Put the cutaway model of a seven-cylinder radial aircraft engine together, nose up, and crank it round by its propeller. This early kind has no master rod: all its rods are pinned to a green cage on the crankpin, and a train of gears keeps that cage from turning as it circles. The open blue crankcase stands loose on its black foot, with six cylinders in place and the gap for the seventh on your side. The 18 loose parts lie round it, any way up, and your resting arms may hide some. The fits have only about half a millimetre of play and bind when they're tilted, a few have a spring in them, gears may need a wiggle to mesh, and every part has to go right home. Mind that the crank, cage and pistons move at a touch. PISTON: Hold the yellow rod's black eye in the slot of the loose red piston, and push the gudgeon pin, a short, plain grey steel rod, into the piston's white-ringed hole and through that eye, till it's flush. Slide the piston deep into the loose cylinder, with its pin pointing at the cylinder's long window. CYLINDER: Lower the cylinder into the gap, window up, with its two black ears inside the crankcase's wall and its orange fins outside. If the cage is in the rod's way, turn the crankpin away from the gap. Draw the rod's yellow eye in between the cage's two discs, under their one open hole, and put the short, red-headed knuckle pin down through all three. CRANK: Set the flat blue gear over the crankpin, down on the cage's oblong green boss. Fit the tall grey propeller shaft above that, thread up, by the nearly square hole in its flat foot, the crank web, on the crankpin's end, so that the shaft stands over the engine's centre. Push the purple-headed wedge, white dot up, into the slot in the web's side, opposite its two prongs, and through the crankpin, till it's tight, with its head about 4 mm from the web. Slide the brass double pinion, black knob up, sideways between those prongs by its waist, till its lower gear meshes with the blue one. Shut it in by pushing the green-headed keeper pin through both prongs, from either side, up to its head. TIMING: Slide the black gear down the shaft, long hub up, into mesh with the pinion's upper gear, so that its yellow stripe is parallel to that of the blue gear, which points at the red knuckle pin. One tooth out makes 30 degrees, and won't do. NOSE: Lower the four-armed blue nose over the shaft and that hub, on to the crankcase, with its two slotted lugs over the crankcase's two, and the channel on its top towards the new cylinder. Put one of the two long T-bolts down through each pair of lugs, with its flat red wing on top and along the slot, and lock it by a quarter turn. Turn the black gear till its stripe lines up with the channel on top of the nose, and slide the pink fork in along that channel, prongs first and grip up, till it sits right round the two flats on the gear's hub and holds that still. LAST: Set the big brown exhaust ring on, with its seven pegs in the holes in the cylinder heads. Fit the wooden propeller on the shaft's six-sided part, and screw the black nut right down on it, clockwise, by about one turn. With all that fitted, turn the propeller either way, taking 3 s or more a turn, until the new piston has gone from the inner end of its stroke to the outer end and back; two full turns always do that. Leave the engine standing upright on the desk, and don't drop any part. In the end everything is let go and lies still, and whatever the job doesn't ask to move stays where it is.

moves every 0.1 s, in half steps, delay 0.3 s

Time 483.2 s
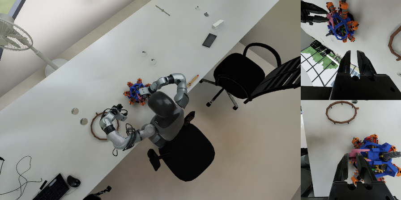C572 R480774342434570473464502593017e551740367 L445759324516576562435556448015e455715259

R496504524506504500490
R496504524504504498490
R496504527506506500490
R495504528506506500490
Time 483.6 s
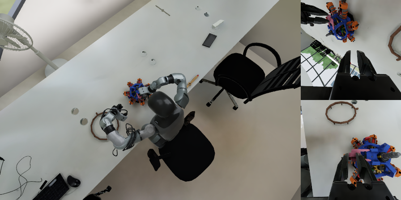C572 R480774343434569472463502593017e551740367 L445759324516576562435556448015e455715259

R500500500500500500490
hold
hold
R500500506
